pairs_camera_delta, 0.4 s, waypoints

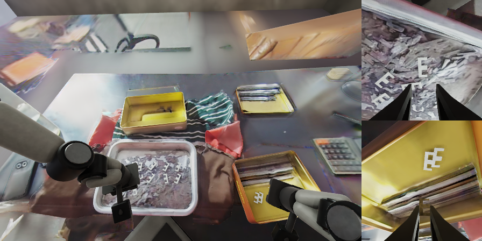R 294 221 449, 16 26 95, -92 -30 24, 12. L -174 222 491, 3 62 79, -96 25 -16, 29. Base. Camera 590, -3 -58 -81

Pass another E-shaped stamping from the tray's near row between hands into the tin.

R: position x=+4 y=+14 z=+21 rotation rx=-3.7 ry=+0.4 rz=+2.4 grip=-9 | L: position x=-5 y=+14 z=+12 rotation rx=+0.4 ry=-1.3 rz=-0.4 grip=+1 | base forward=+0 left=+0 turn_left=+0.0
